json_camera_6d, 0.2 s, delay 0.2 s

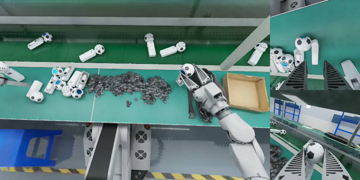R 263 -97 675, -36 -76 54, 86 -49 -13, 63. L -626 -32 760, 28 10 95, -95 -11 29, 55. Camera 766, -3 -39 -92
{"right": {"position": [0.263, -0.097, 0.675], "rotation": [-0.362, -0.415, -0.835, 0.860, -0.494, -0.128], "gripper": 0.063}, "left": {"position": [-0.626, -0.032, 0.760], "rotation": [-0.138, 0.989, -0.061, -0.950, -0.115, 0.291], "gripper": 0.055}}

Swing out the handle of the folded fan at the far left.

{"right": {"position": [0.263, -0.097, 0.675], "rotation": [-0.362, -0.414, -0.835, 0.860, -0.494, -0.128], "gripper": 0.022}, "left": {"position": [-0.623, -0.029, 0.773], "rotation": [-0.146, 0.987, -0.061, -0.948, -0.122, 0.293], "gripper": 0.056}}
